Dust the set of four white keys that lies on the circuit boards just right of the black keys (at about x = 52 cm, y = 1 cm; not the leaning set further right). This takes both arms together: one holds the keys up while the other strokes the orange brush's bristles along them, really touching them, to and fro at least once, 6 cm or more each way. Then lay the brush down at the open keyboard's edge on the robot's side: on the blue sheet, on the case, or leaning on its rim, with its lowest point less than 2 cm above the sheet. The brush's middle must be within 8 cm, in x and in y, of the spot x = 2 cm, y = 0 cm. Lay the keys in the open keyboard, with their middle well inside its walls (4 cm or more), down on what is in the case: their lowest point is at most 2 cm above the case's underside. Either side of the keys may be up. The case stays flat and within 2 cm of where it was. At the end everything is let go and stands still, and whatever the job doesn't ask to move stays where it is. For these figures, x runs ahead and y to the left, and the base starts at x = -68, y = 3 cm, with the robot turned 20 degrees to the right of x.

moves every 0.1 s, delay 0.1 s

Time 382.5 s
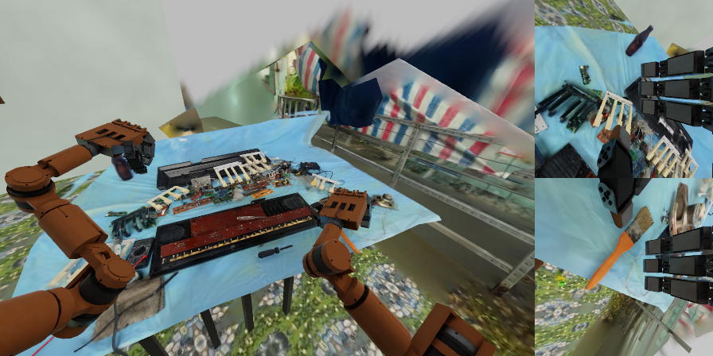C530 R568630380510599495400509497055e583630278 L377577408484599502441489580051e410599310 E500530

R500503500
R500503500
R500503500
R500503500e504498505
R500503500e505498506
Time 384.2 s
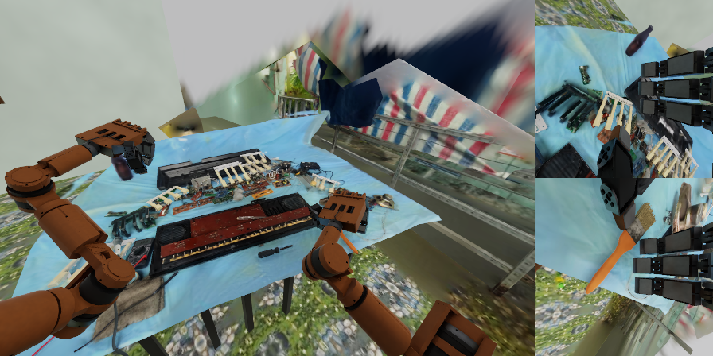C530 R568632380509600496400509497031e585630279 L377577408484599502441489580051e410599310 E500530

R501500500
R501499500
R500495500500500500482
R500490499500500500482e503496508
R500479500e502493512
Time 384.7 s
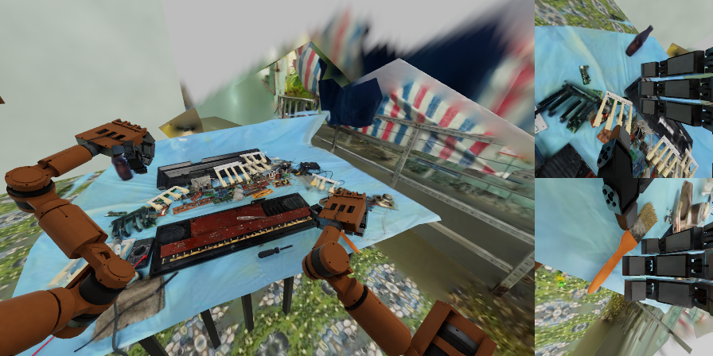C530 R568632379509599495400509497014e585629280 L377577408484599502441489580051e410599310 E500530

R501470501
R500461501
R499455500
R498454501
R499458501
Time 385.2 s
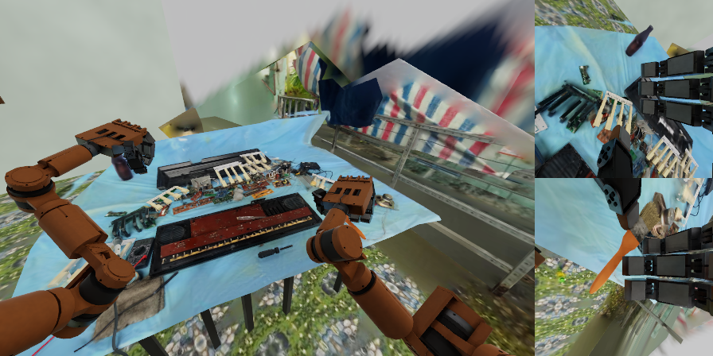C530 R569614380511599495401511497013e584625286 L377577408484599502441489580051e410599310 E500530

R499466501
R500474500
R500486500
R499496501
hold
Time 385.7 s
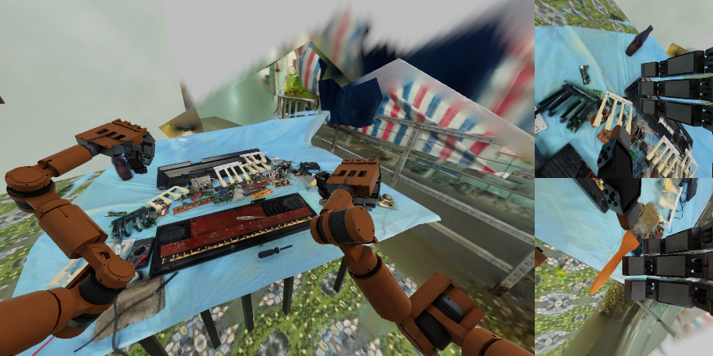C530 R569600380510599496401510497013e580619292 L377577408484599502441489580051e410599310 E500530

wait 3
L501497501e499500500
L503489506503501501500e497500500
L506479512508502503500e494502500
L511469517511502504500e490504499
L517463519513503503500e486504499
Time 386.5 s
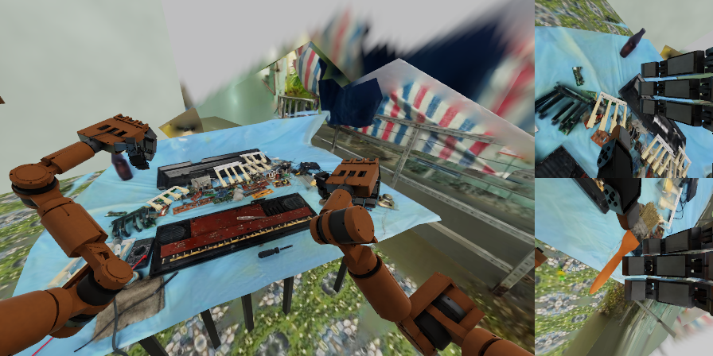C530 R569600380510599496401510497013e580619292 L379572411482598509443482580051e408599310 E500530

L522459520514504503500e483505498
L526459520515505502500e480504498
L530463519514506501500e477505497
L532470517512506499500e475505496
L531480517510505497500e472505494
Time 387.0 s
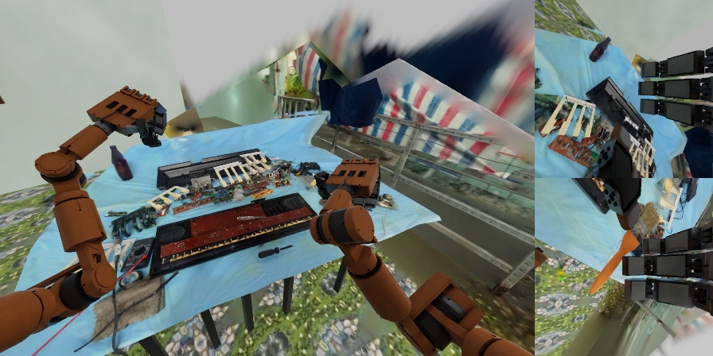C530 R569600380510599496401510497013e580619292 L393551422480591535450460577051e398602309 E500530

L528492516507504494500e471505493
L521507517502503493500e469504492
L512522518498501492500e468502491
L501537519495498491500e468502489
L490550518491495491500e469501488
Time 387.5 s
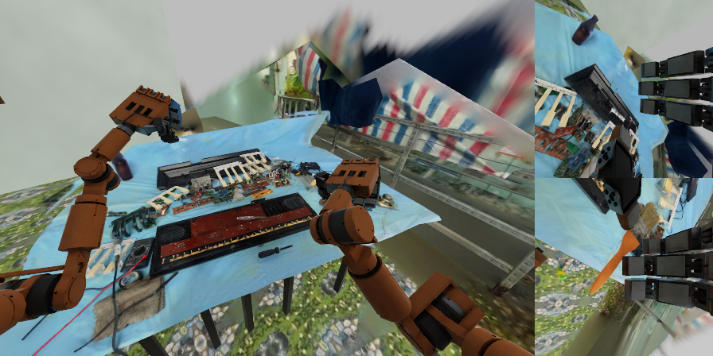C530 R569600380510599496401510497013e580619292 L404554431492591542449460577051e383603305 E500530

L478563517488492491500e468500487
L468572514486489493500e469499487
L456579509484487493500e470497486
L448579502484485496500e473497487
L444578495484485497500e474496487
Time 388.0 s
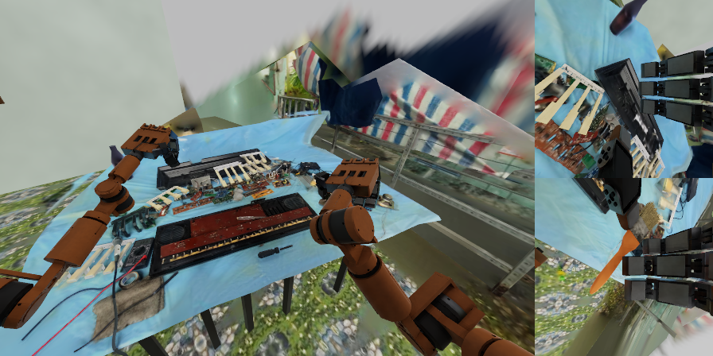C530 R569600380510599496401510497013e580619292 L386594438499599515430489570051e366603297 E500530

L445572490485485497500e478496488
L447561487487486499500e481496489
L456548485490489500500e485497491
L466536487492491500500e489498493
L481520492496495500500e494498497
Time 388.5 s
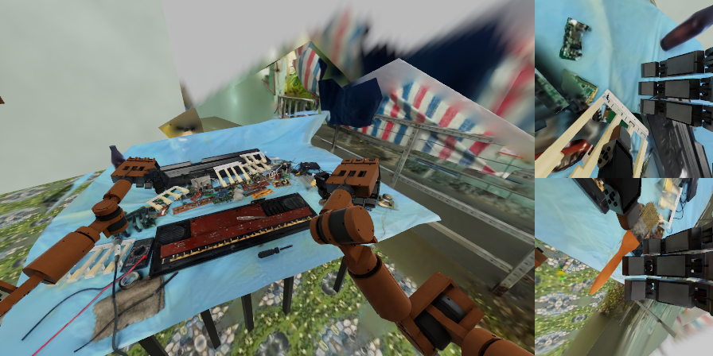C530 R569600380510599496401510497013e580619292 L362623433500600494416504554051e357601292 E500530

L493507497e497499498
L498501499
hold
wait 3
L497503500e499498500
L493509499499499500500e497498499
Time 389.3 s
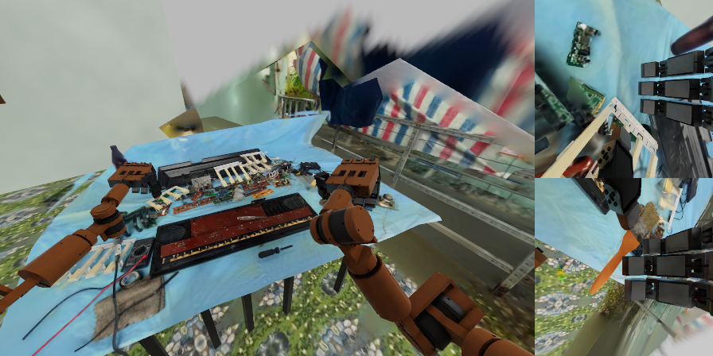C530 R569600380510599496401510497013e580619292 L359626431502600492415506552051e355601291 E500530

L492511498e497498499
L496506499e498500499
L498502499
hold
hold
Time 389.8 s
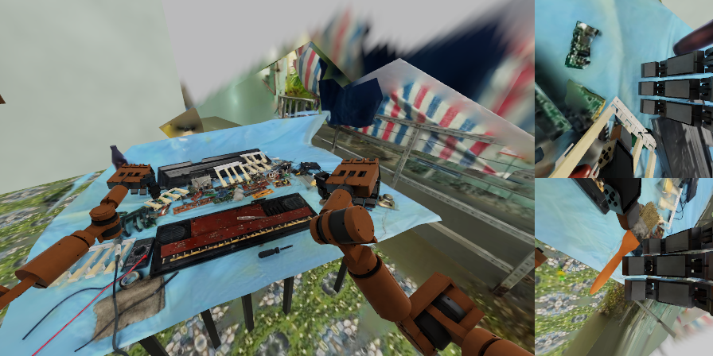C530 R569600380510599496401510497013e580619292 L357628431502600492414506551051e354600291 E500530

hold
L498502499499499501500e501500501
L494504499498497501500e500497502
L493505499498497501500e499496502
L496502499e499498501
hold
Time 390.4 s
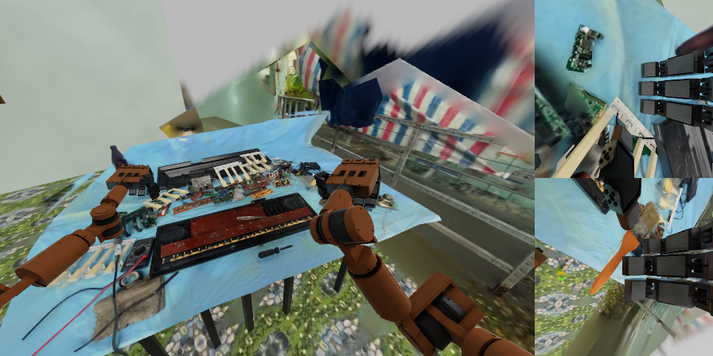C530 R569600380510599496401510497013e580619292 L355629431501599490413506548051e354599292 E500530

hold
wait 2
L497502500499499501500e501499501
L493504499498495501500e503499503
L492504498498494501500e504499504
L496503499499497501500e502500502
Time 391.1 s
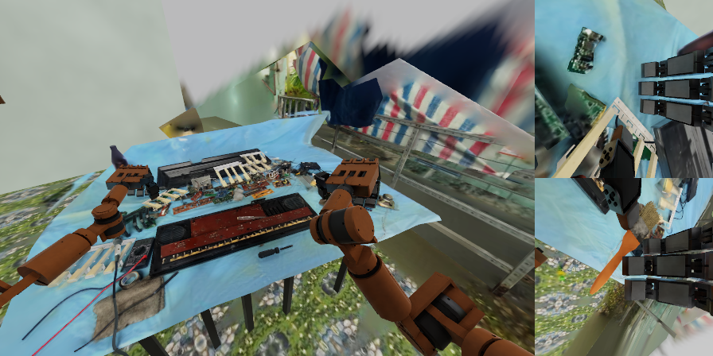C530 R569600380510599496401510497013e580619292 L354629431502599489410507544051e355598293 E500530

L498502499
L498502499
L497503499
L498502499
L498502499
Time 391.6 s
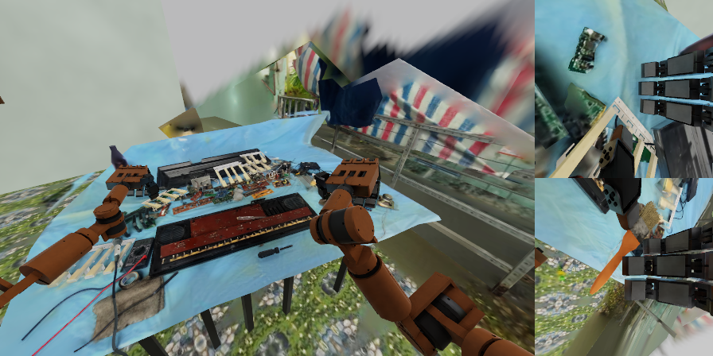C530 R569600380510599496401510497013e580619292 L354629431502599489410506543051e355598293 E500530

L498502499
L499502499
L499502499
L497503499499499502500
L496504499499498502500
L500500500500500500500
L500500500
L499501499
